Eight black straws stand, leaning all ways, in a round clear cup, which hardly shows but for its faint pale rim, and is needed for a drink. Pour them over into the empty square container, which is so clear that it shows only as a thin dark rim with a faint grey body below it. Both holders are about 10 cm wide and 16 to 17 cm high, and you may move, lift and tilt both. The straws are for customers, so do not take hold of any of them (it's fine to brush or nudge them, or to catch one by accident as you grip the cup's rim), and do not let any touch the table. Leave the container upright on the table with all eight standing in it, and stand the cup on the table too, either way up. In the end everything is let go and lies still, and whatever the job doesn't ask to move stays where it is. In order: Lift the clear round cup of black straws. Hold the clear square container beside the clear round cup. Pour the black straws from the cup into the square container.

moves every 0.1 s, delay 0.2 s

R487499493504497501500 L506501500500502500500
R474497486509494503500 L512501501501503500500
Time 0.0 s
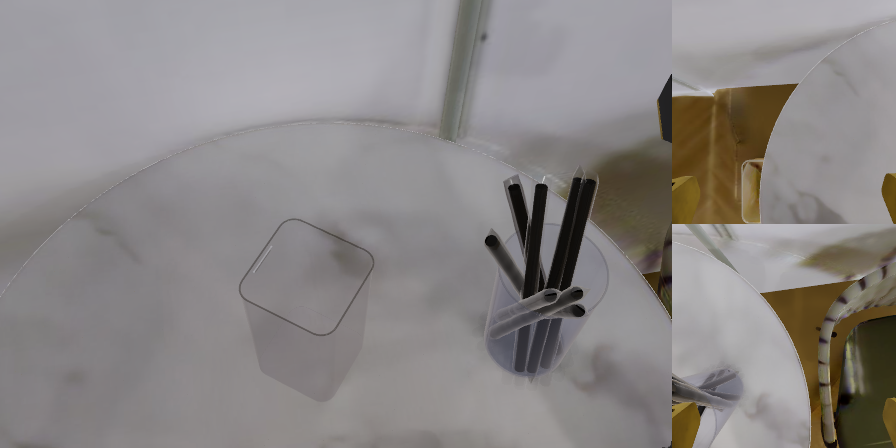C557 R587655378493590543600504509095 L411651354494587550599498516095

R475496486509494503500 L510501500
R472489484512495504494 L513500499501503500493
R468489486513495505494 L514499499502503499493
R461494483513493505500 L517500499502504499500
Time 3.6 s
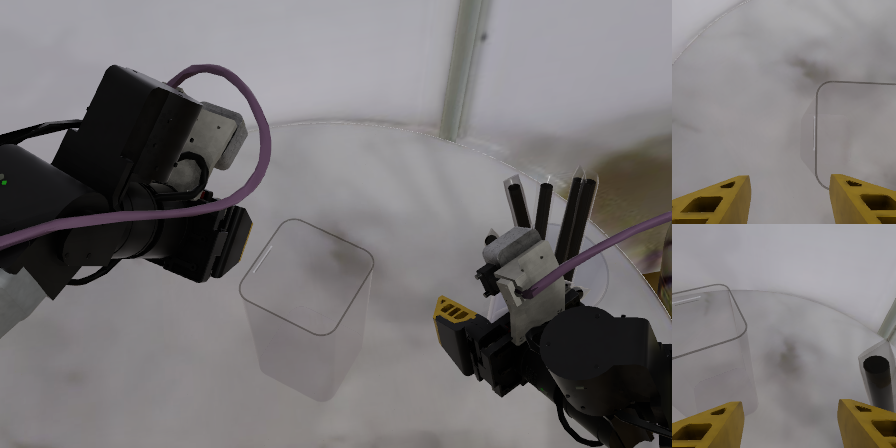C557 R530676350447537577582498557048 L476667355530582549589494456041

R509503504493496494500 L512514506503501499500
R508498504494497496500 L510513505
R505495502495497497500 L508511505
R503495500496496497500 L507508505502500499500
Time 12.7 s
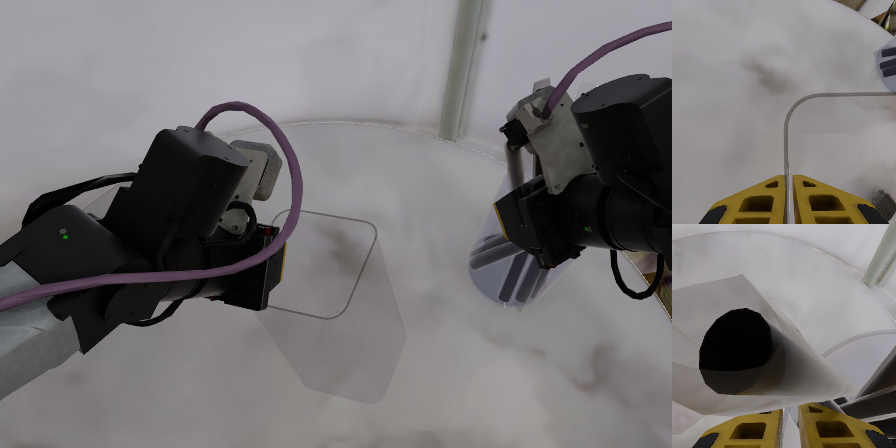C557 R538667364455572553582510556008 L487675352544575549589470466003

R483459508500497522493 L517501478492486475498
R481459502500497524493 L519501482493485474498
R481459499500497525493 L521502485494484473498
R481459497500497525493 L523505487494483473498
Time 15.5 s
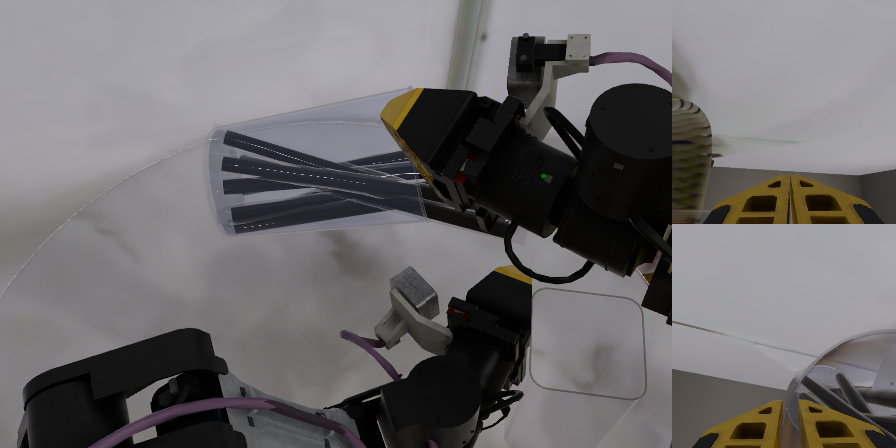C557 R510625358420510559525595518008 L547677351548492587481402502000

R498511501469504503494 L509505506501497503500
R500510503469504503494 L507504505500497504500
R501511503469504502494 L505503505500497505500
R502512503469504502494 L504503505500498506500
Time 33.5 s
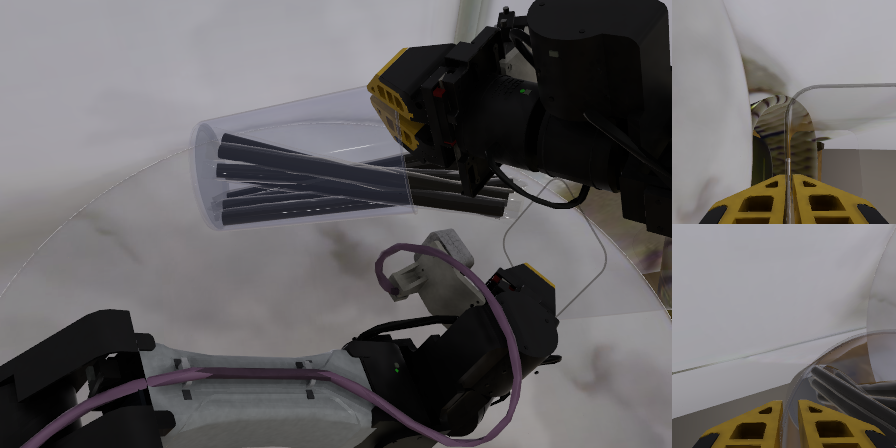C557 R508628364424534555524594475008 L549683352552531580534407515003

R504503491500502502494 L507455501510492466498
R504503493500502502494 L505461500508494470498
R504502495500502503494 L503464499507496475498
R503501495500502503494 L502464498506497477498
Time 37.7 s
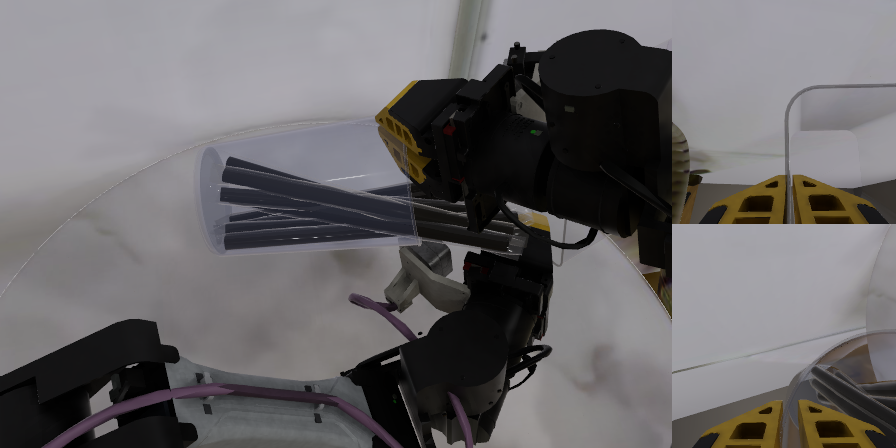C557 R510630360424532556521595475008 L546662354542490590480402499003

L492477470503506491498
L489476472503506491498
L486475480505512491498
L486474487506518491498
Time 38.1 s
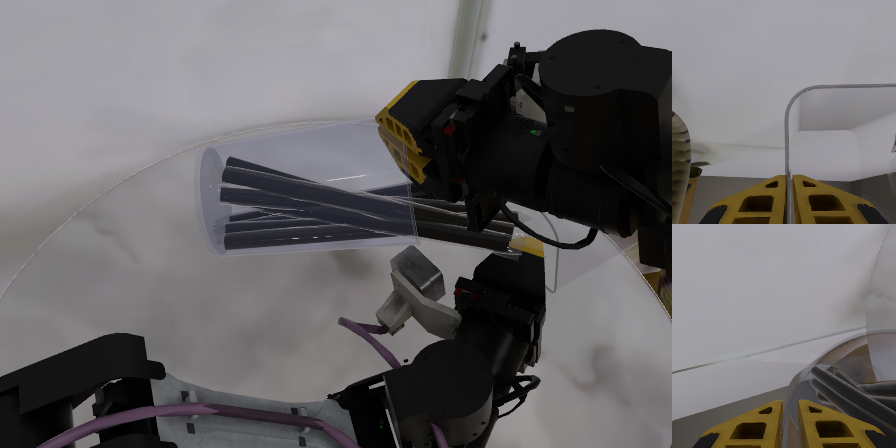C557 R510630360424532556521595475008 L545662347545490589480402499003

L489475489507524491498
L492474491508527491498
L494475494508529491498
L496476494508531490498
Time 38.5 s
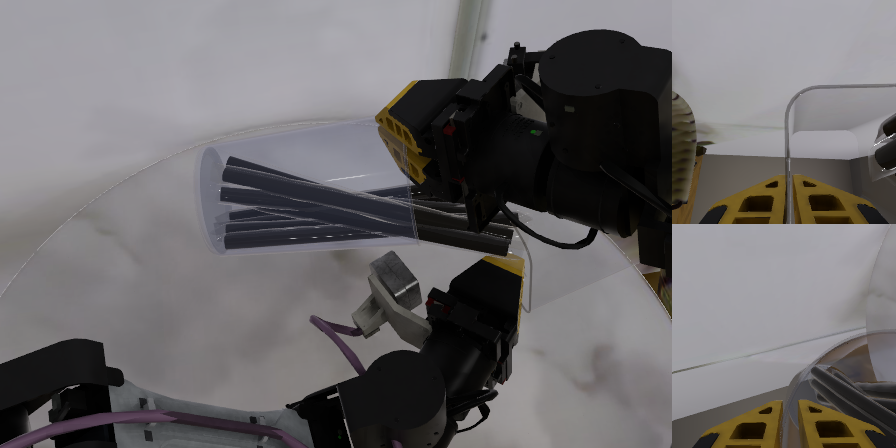C557 R510630360424532556521595475008 L540663345558489581481402500003

L498478492506524491498
L499479488504517492498
R500502500 L497478489503510491498
R500502499 L495478491502506492498
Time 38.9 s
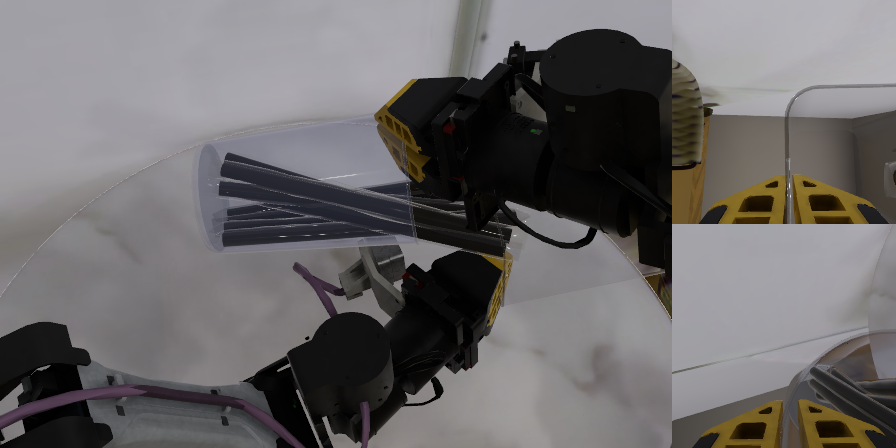C557 R510629360424531557520595475008 L539666347572489568483401501003

R500502500 L493480494502504493498
R501502500 L492482495502503493498
R501502500 L493481495502503493498
R501502500 L494480495502503493498
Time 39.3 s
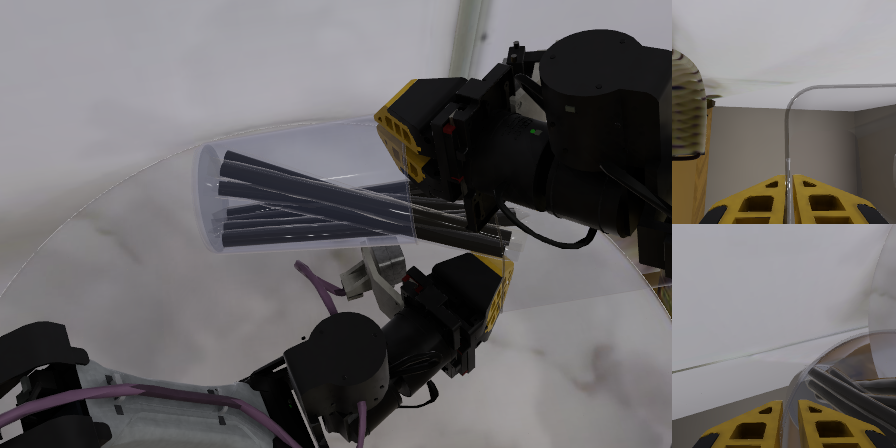C557 R509629359424531556520595475008 L539667346574490566484401502003

R501502500 L494478495502503492498
R501502500 L494478495502503492498
R501502500 L494478495502503492498
R501502500 L494478495502503492498
R501502500 L494478495502503492498
L496479496502503493498
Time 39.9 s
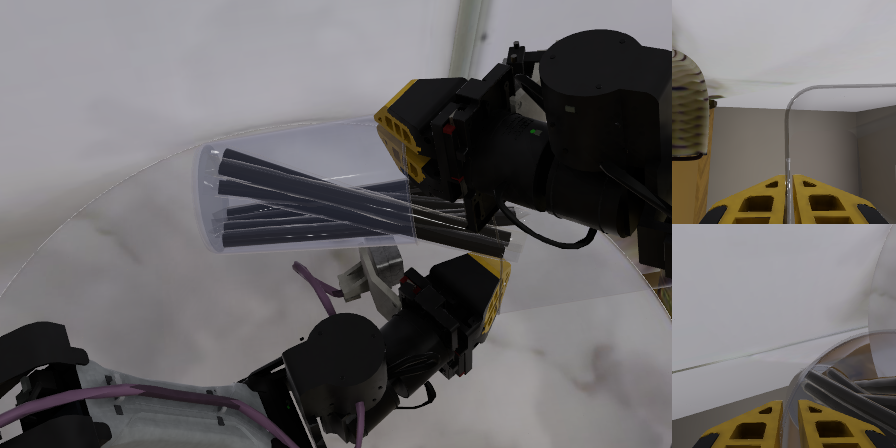C557 R510629359424531556520595475008 L539667346575490566485401503003

L497482497502502494498
L499489498502502496498
L500495499
L500497499
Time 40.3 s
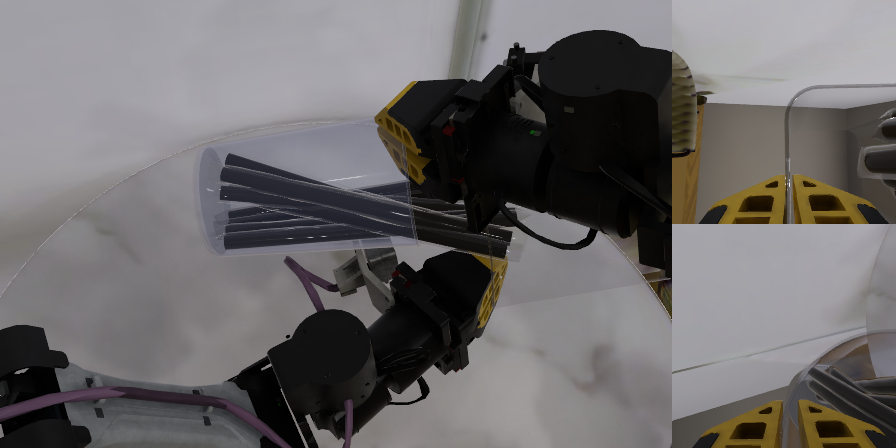C557 R510630359424532556521594475008 L537663345575486565480402502003

L500497499
L500498499
L500498499
L500498499
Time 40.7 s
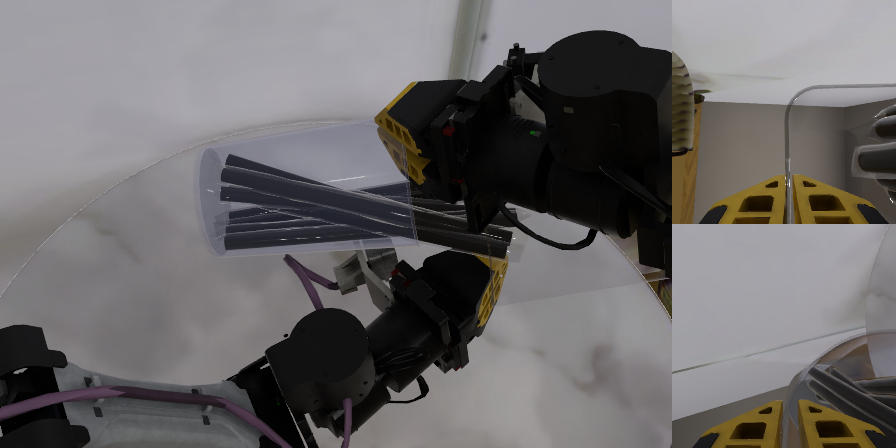C557 R510630359424532556521594475008 L537662345575485564479402502003

L500498499
L500498499
L500498499
hold
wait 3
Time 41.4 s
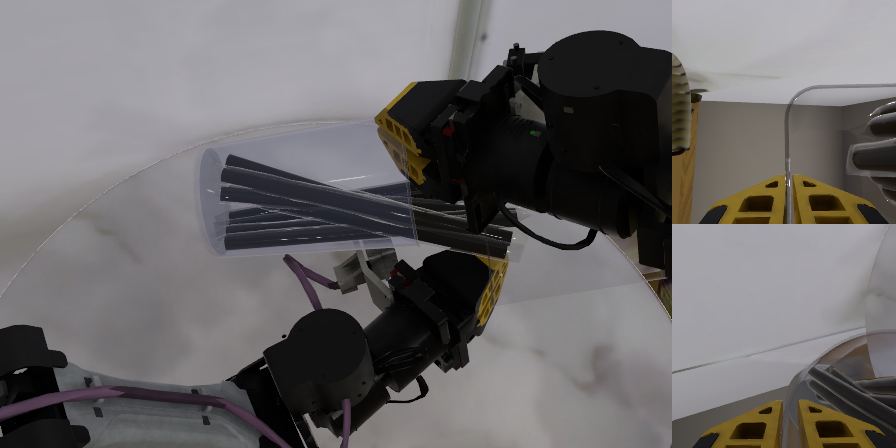C557 R510630359424532556521594475008 L537662345575484564478402501003

hold
R501497500501500505494 L496503500499500505498
R503495499503499511494 L491506500499500511498
R505490498504499518494 L485510501499500518498
R505481499506499525494 L482512502499499523498
R505478500506500528494 L479511503500499526498
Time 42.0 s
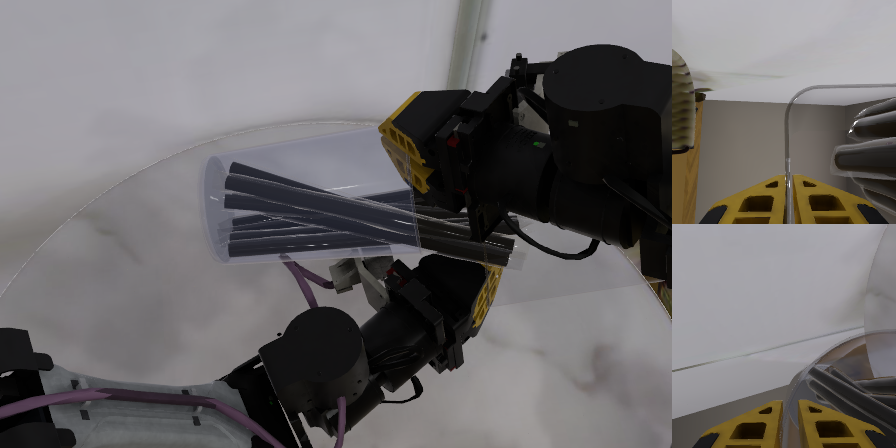C557 R511632359423529556519595476008 L536662344577488563483402502003

R504478500505500530494 L477511504500499527498
R504479500505500530494 L477510504501499528498
R505478500505500530494 L479509505501500527498
R504477500504500524494 L487504504501500521498
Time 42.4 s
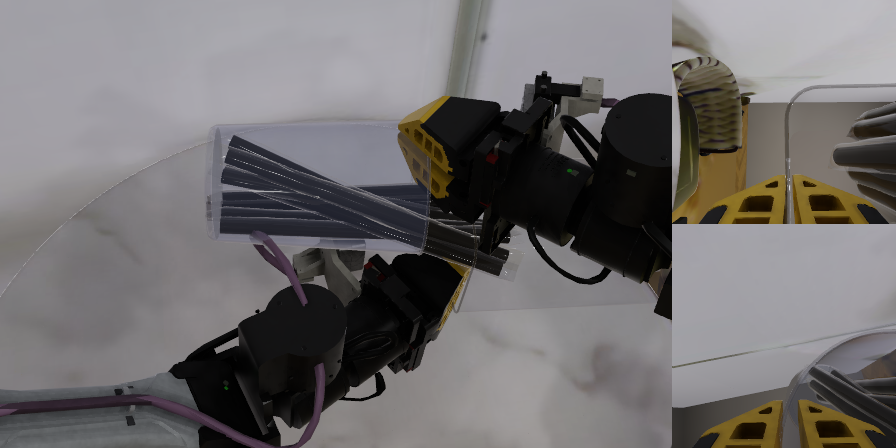C557 R514630358419508558497598483008 L529666345577507563506400504003

R505474500504501524494 L491503504501501520498
R506474499505501524494 L493503503501501519498
R507477499505501524494 L492504503501501519498
R507478499504501519494 L493503502501500514498
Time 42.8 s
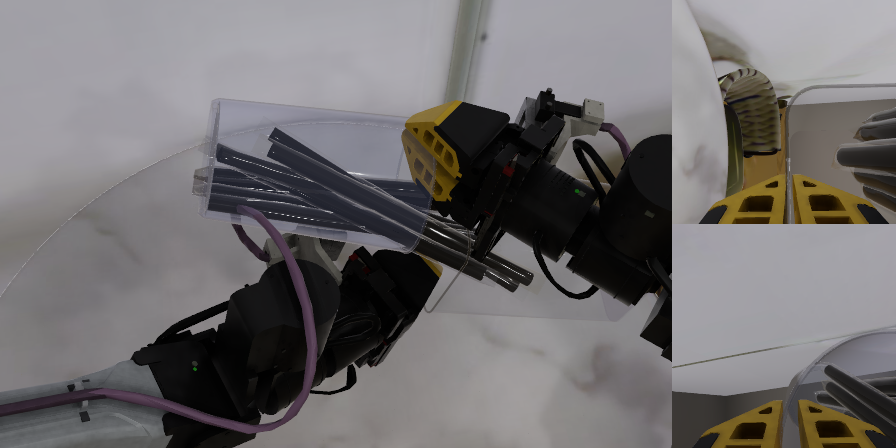C557 R515629358420488558477596487008 L523668346574524563528404504003

R507476500503501518494 L493503502501500513498
R508477499503501518494 L494503502501500512498
R508482499503502518494 L494501503501500513498
R507486499502502516494 L495499503502500512498
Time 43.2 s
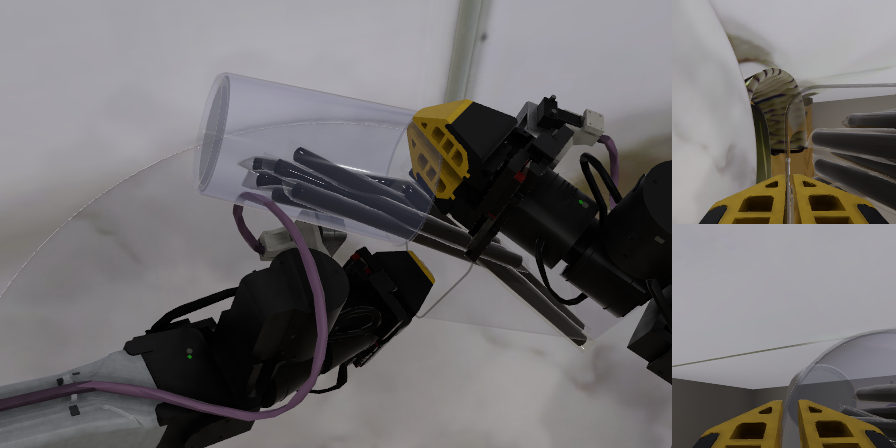C557 R516627358422478559466593490008 L522671346571533562538408504003

R506486498502501513494 L496496504502499509498
R504486498501500510494 L498495504502499506498
R502488499500500507494 L498493504502498503498
R501492499499499505494 L499491505502498502498
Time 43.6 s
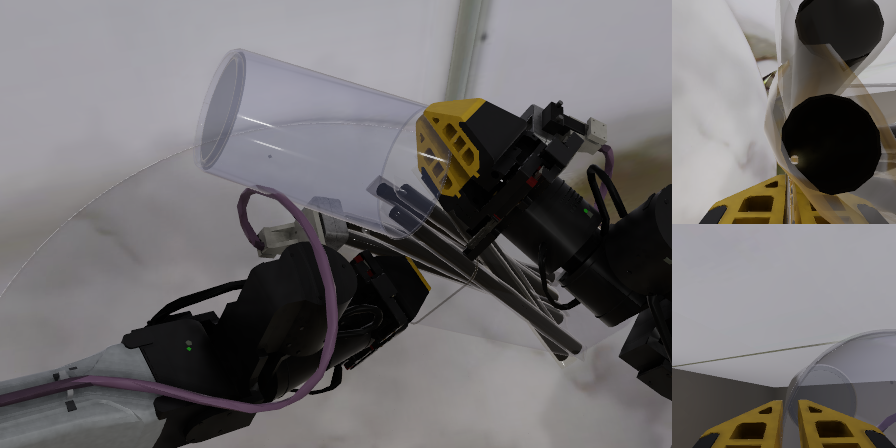C557 R518625358426468559456590493008 L520673345569539561547412504003

R500494499499499504494 L500490505503498501498
R499495499499499504494 L500490505503498501498
R499495499499499504494 L500490505503498501498
R499495499499499504494 L500489505503498501498
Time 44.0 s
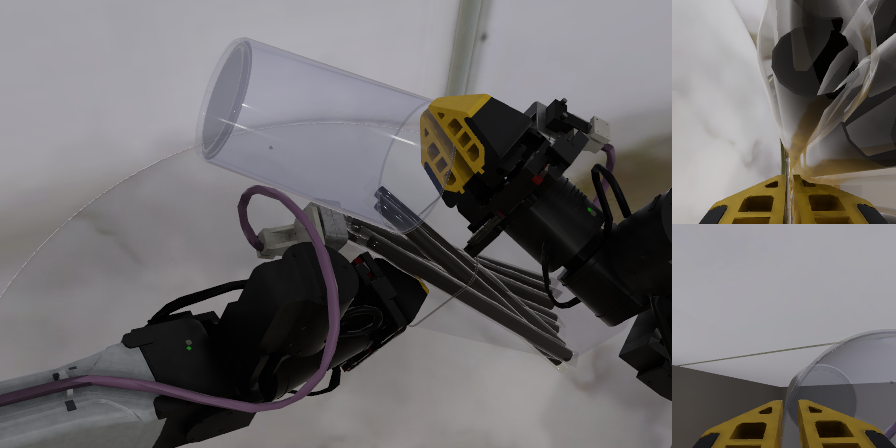C557 R519624358427466560454589494008 L520674345568541560548412505003

R499496499499499503494 L500489505503498501498
R499497499499499503494 L500489505503498501498
R498497499499499503494 L500489505503498501498
R498497499499499503494 L500490505503498501498
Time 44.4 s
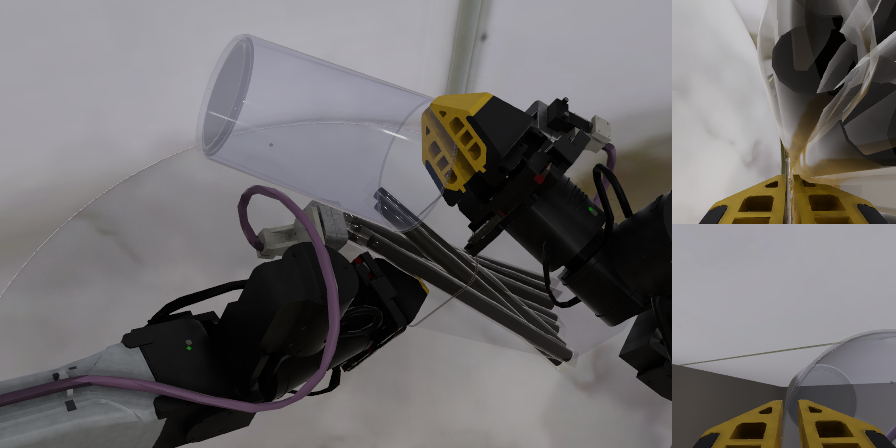C557 R519624358428465560453588494008 L520674345568541560548412505003

R498497499499499503494 L500491505503498501498
R498497499499499503494 L500495504
R498498499499499502494 L499498503
R498498500 L499499502
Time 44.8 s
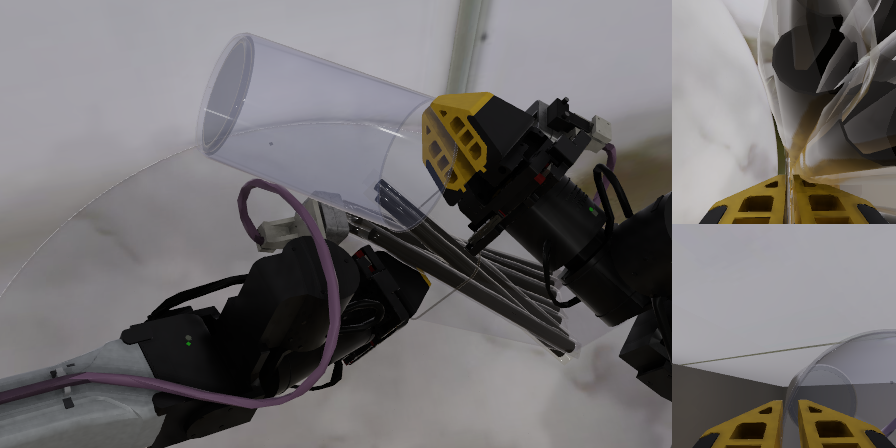C557 R519623358428465560453588495008 L520672346568540562548412503003

L500498502
R498500501 L500498502
L500498502
L500498502
L500498502
L500498502
hold
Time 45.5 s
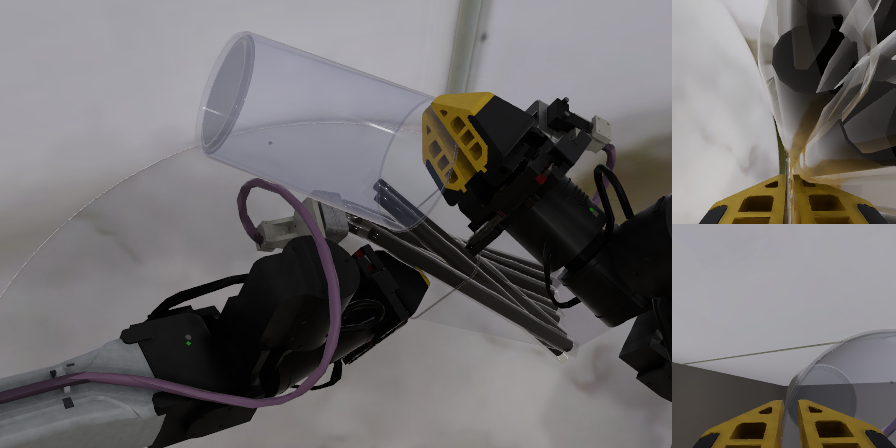C557 R519623357428464559452588494008 L520672346567540562549413503003

hold
L500502500
R500498499 L500502500
R501498499 L500502500
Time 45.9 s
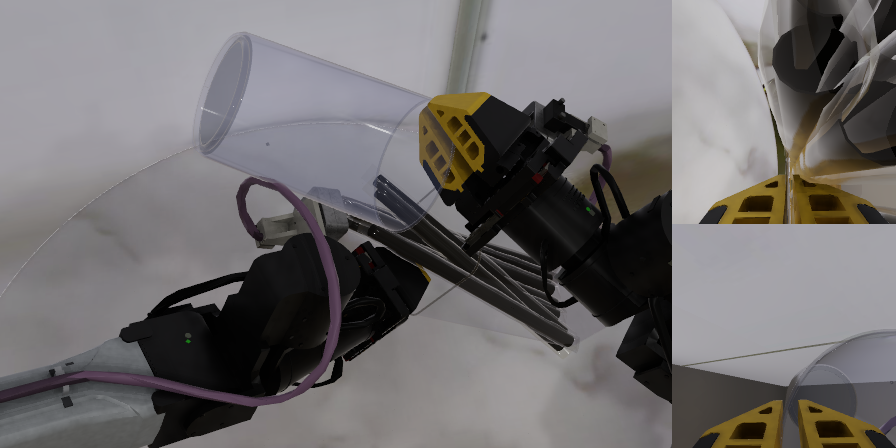C557 R518623358428465559452587493008 L520671347567539563549413503003

R501498500
R500498499
R498490499500499496494 L500510500499500502498
R496482499500500491494 L499519500499500503498
R493477499501500484494 L498526500499500506498
R491479499502500477494 L496532500499500508498
R492495500501498470494 L491531498499501510498
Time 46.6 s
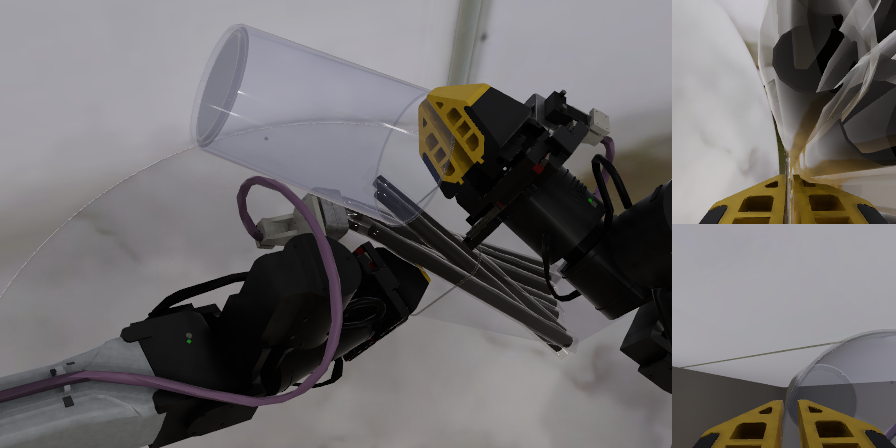C557 R518619358427466560453588493008 L520672347567540563549413503003

R493512501500497465494 L486528496499501511498
R498523501500495463494 L480522495499501512498
R503527501500494463494 L474521494499501513498
R508521500501492464494 L467522495499500514498
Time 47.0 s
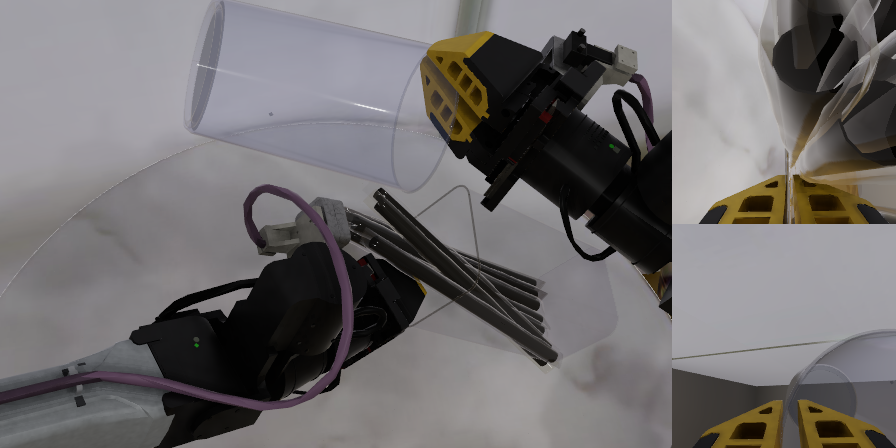C557 R517610358422479558471595495008 L519677347564545562556417502003

R512514498501490465494 L464523496498500515498
R518507498502489465494 L461526500498500516498
R522505496502488466494 L460529501498500517498
R524513493501487466494 L460526501497501518498
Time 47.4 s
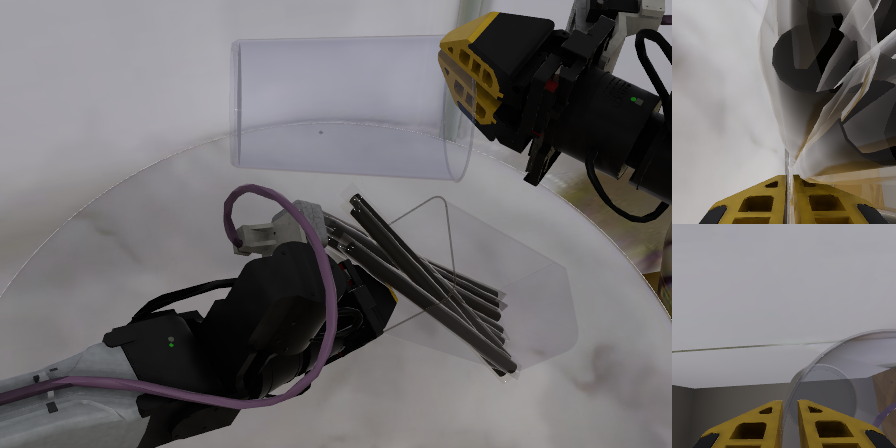C557 R520610361417503556500600496008 L511679347559550563564423501003

R523522490501487465494 L462521499496503518498
R523536488500487465494 L463512499496504517498
R525544488500487465494 L465504499496506516498
R526551488501488466494 L469496500497507515498
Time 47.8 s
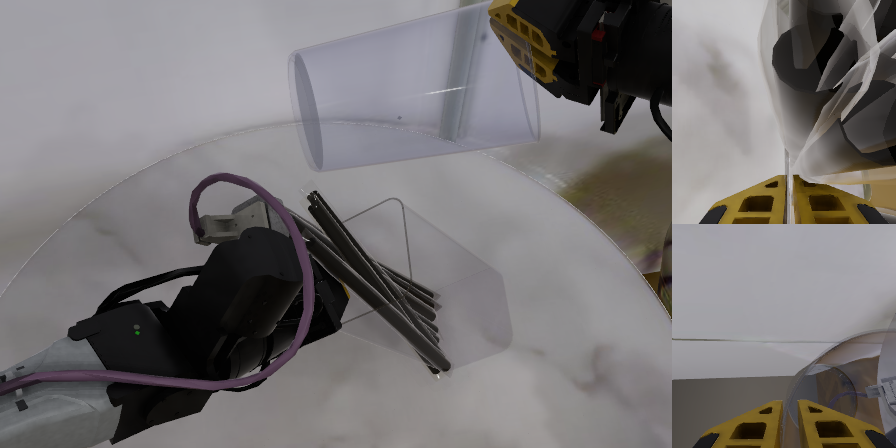C557 R528607363419526552532595502008 L498684350548560564576436503003

R525551487502488467494 L473491500498508513498
R520552486503489468494 L478493498498508514498
R516551488504490469494 L481498496497507515498
R514554491505492470494 L486503495496506515498
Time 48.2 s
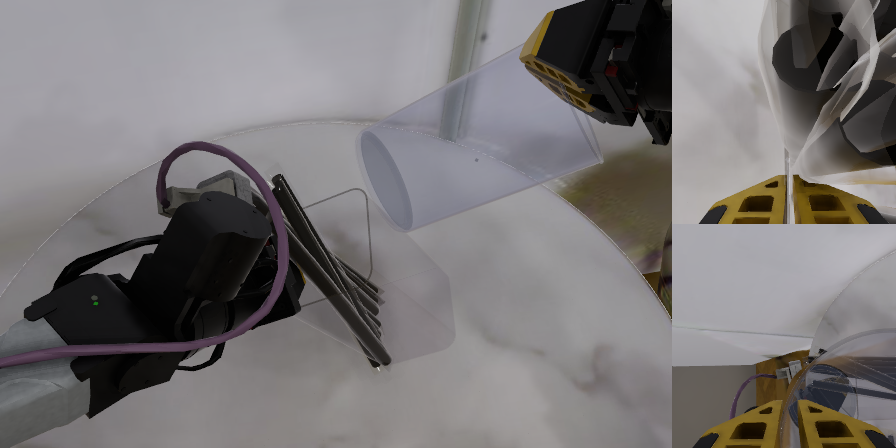C557 R535620362427549548558581506008 L489680354541565564584446501003

R512558493505494471494 L487506496496505515498
R512548493505495476494 L489509496496503513498
R512543494506496478494 L489511497496501513498
R511542497507497479494 L489510498496501513498
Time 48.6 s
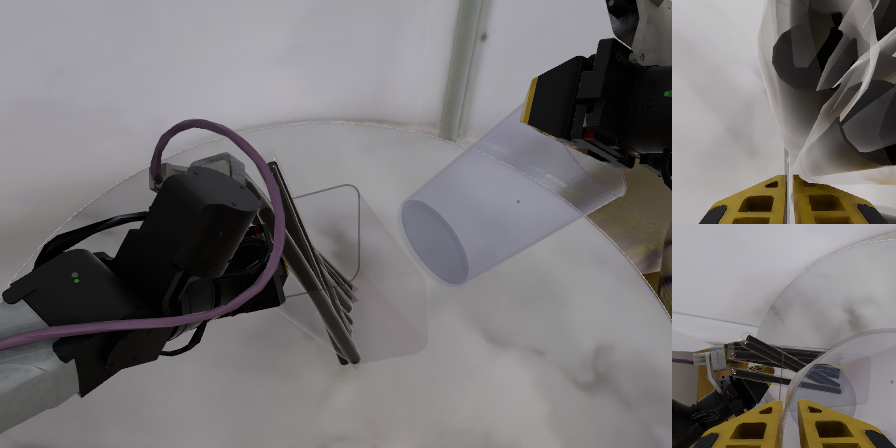C557 R537636361439565545576563513008 L486677354537569562590456496003

R510544497507497480494 L489508499497500513498
R509545500508498480494 L491508499497500513498
R508543502509498480494 L491509498497500514498
R507540502509498481494 L492509498497500514498
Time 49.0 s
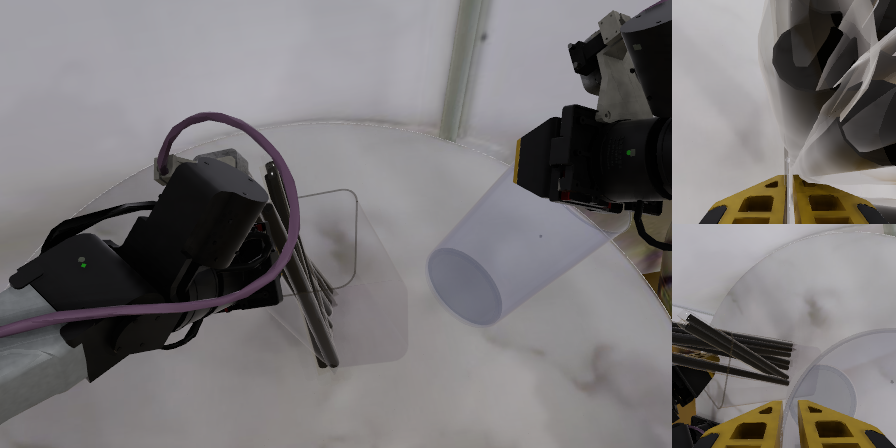C557 R538648360448573545585550517008 L485677354531573561593463496003

R507541503509498480494 L493512497497500514498
R508542503510498480494 L493513496498500514498
R508537503509498482494 L493514496498500513498
R509537503509498482494 L494516496497500513498
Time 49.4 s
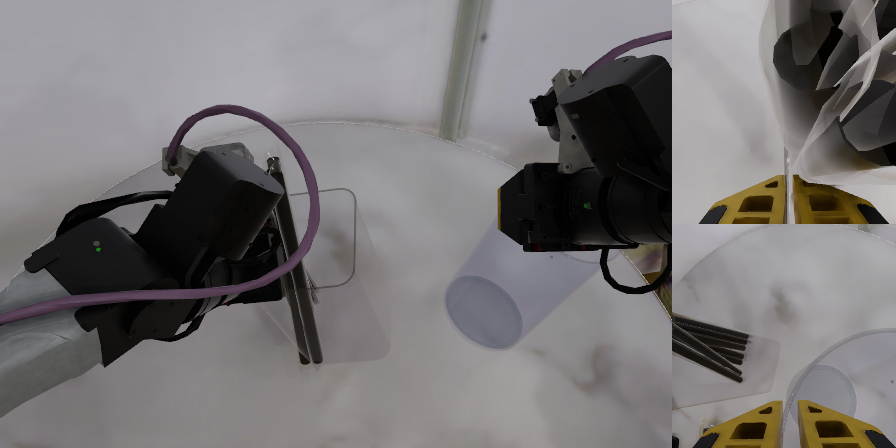C557 R537663359460578548592533522008 L484678356524575562596473496003

R508533504509499483494 L495516497498499513498
R508530503508499484494 L496515497498499512498
R509526503507499486494 L495515497498499511498
R509523504507499487494 L494514497498499509498
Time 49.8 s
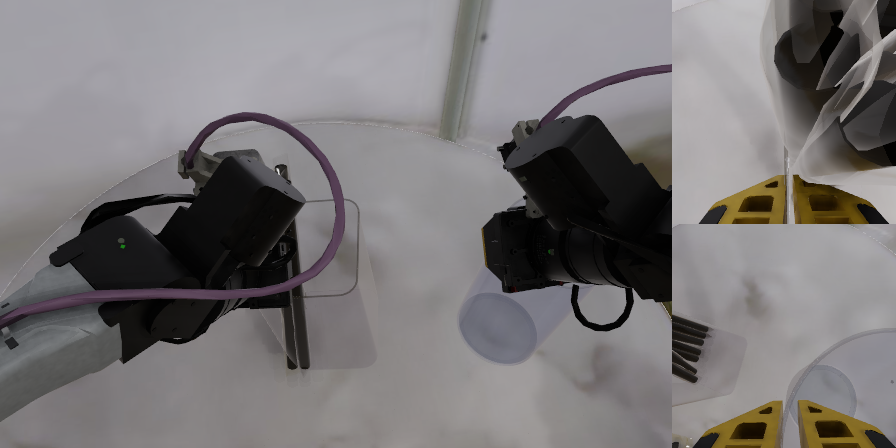C557 R537675359471581551595518526008 L484680356517577562598481496003

R508522503505499487494 L494513497498499509498
R508519502504499488494 L495512497498500508498
R508515502504499489494 L495512496498500507498
R509514501503499490494 L495511496498500507498
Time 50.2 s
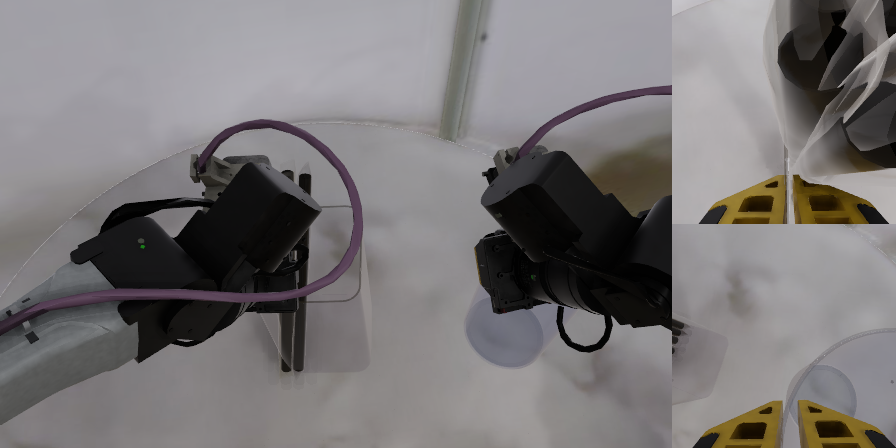C557 R537682360476580555596509528007 L484682356513578562599487496003

R509514500502499490494 L496511496498500507498
R509514499502499489494 L496512496498500507498
R510516499502499489494 L496512496498499507498
R510516498502499489494 L495511496498499507498
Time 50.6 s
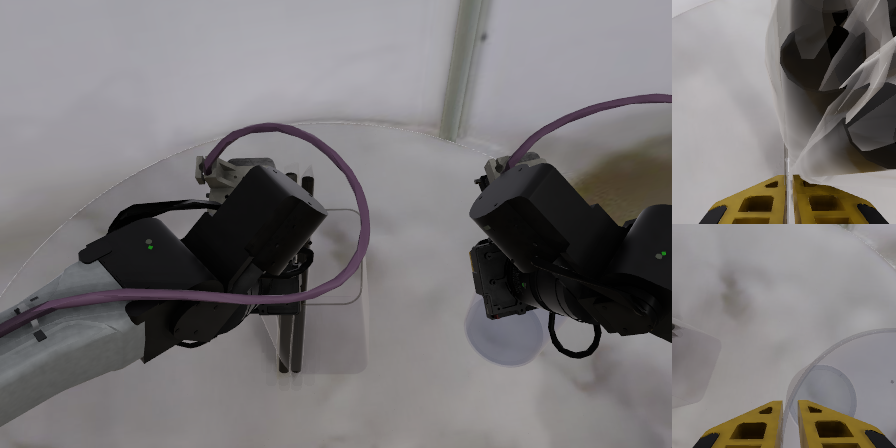C557 R537684360478579557596506528007 L484683356512578562599488496003

R511513499501499490494 L495510496498499506498
R510509499501499491494 L494509497498499505498
R510507499501499491494 L494509496498499505498
R511507499501499491494 L494508496498499505498
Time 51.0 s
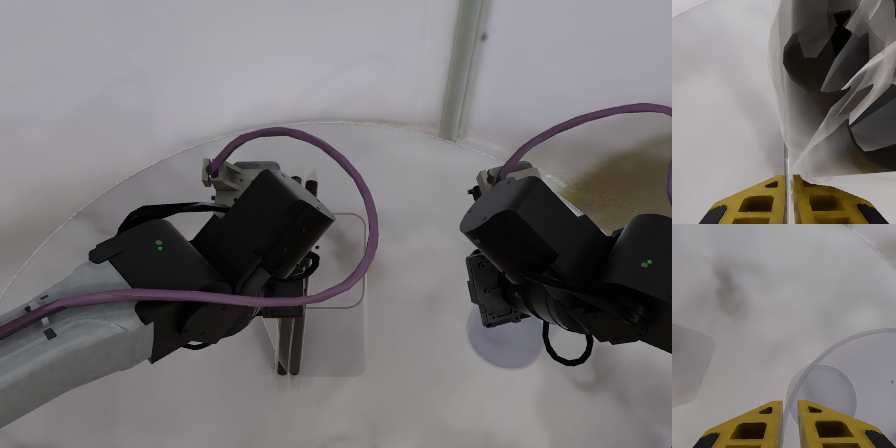C557 R536687360480579558596504529007 L484684356510578562599490496003

R511507498500499491494 L494508496498499505498
R511507498500499491494 L494509496498499505498
R511508498500499491494 L495509496498499505498
R512508498500499491494 L495509496497499505498
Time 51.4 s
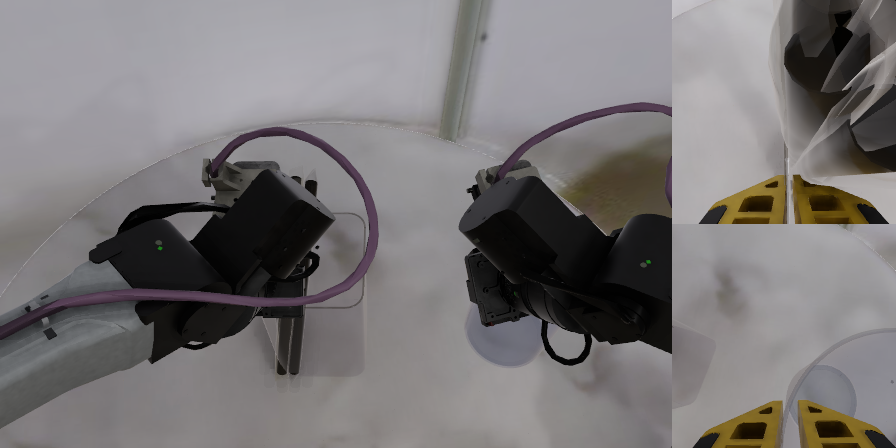C557 R536687360480579558596503529007 L484684356510578562599491496003

R512507498500499491494 L495509496497499505498
R512507498500499491494 L495508496497499505498
R512507498500500492494 L494508496498499504498
R512507498500500492494 L494508495498499504498
R512507498500500492494 L494508495498499504498
R512507498500500492494 L494508495498499505498
R512507498500500492494 L494508495498499505498
R511507497500499492494 L494508495498499504498
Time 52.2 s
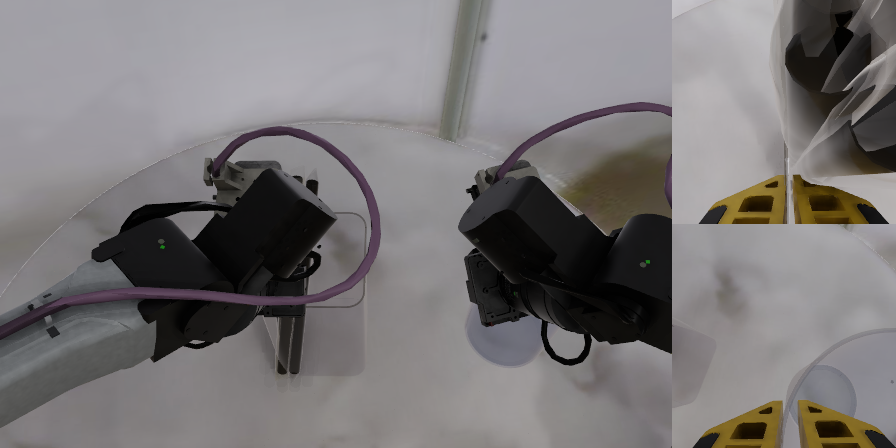C557 R536687361480579558596503529007 L485684356510578562599491496003

R509506497499499493494 L494508495497499504498
R506504497499499495494 L494508495497499504498
R504502498499499497494 L494508495497499504498
R503502498 L494508495497499504498
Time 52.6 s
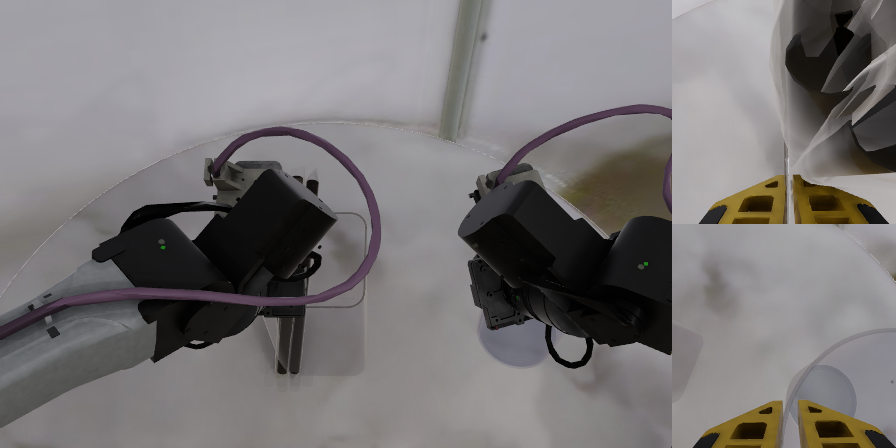C557 R538688360484579559596498529007 L485684356510578562599491496003

R503502498 L494508495497499504498
R503502498 L494508496498499504498
R503502498 L495507497498499504498
R503502498 L496506498499499503498
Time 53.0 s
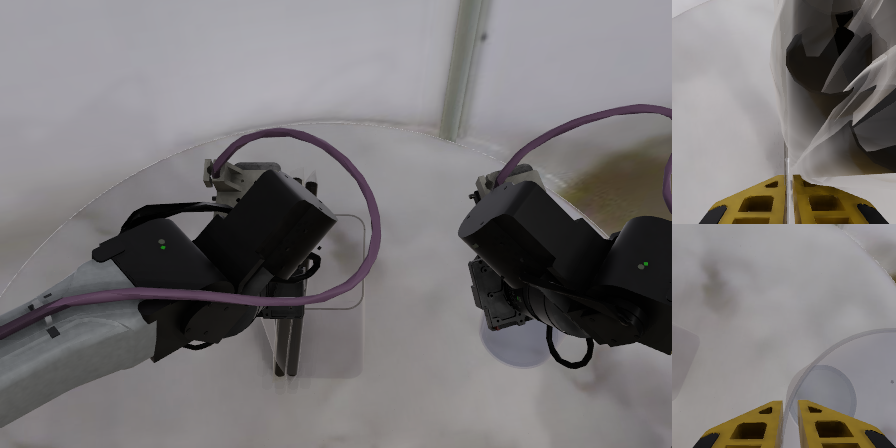C557 R538688360484579559596498529007 L484684356509578561600492496003

R503502498 L497505498
R502502498 L498504498
R502501499 L498504498
L498504498
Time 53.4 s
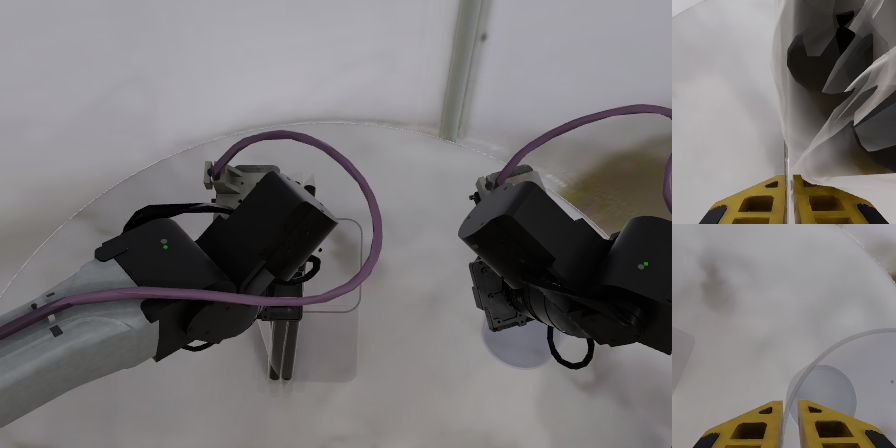C557 R539689360485580558596497529007 L484685356507579561600494496003

L498504498
L498504498
L497504498
R500501500 L497506499
R500502500 L497509499
R500503500 L497511499
R500504500 L497513499
R499503500 L497513498
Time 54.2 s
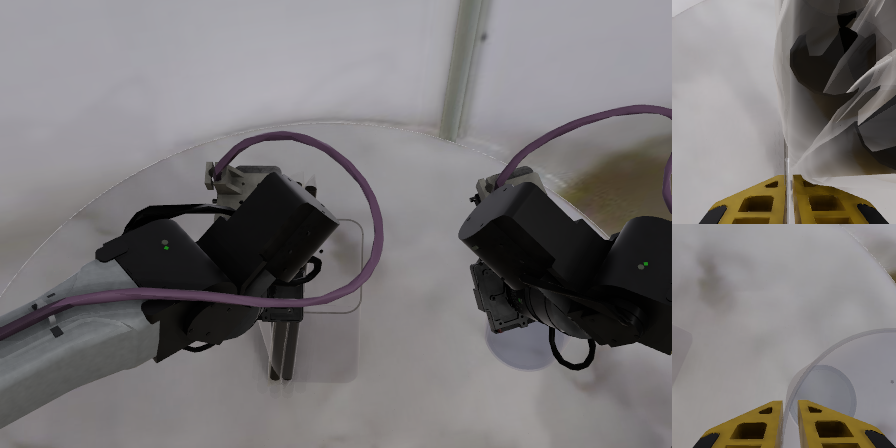C557 R539689360485580558595496530007 L484685355508579561600494496003

L497513498
R498499501501501501520 L497511499499499501525
R497499501501501501520 L497510499499499501525
R497499501501501501516 L497510498499500502518
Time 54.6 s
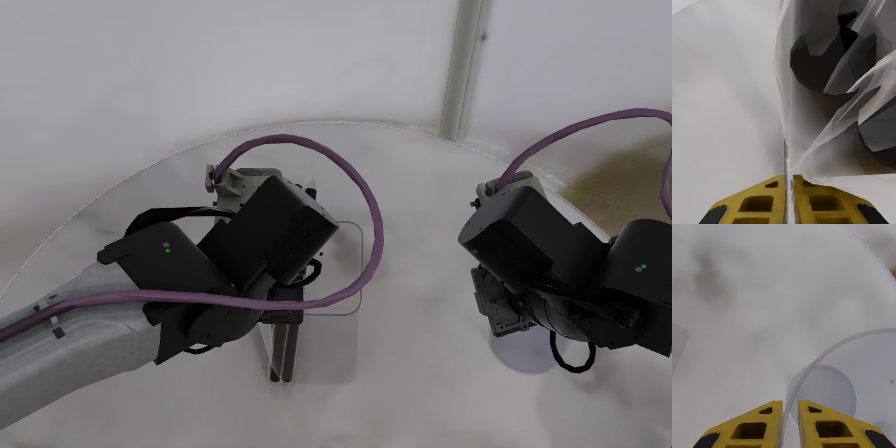C557 R540690359486581557595495530009 L484686356508579561600493496006

R497499501 L495512496498500503500
R497499501 L494513495497500503500
R496500500 L493514494497500504500
R497489499500500502506 L492504493497500504506
